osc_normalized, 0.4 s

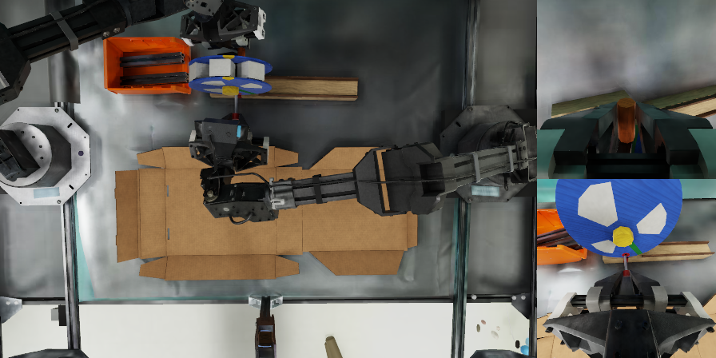R 71 63 49, 76 -11 -65, -9 -99 6, 14. L 215 48 81, -12 -37 -92, -3 -93 38, 14. Camera -22 5 864, -3 -1 -100, 0 -100 1

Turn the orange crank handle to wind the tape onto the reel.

[0.036, 0.001, -0.001, 0.000, 0.000, 0.000, 1.00, 0.000, 0.000, 0.000, 0.000, 0.000, 0.000, 1.00]
